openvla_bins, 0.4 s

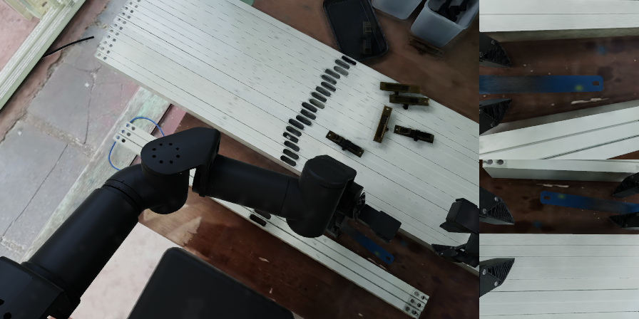R 456 171 819, -15 15 98, 50 -84 21, 45. L 255 158 909, 28 43 86, -60 78 -19, 42. Camera 934, 0 -24 -97

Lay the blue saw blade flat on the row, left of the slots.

128 128 128 128 128 128 104 129 127 125 128 128 128 86
